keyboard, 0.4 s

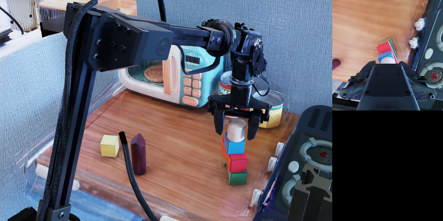R 118 432 568, 1 100 0, 96 -1 -28, 45. Camera 541, 0 57 82, 100 0 0

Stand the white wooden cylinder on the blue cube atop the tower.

> r10 i1 l1 z11
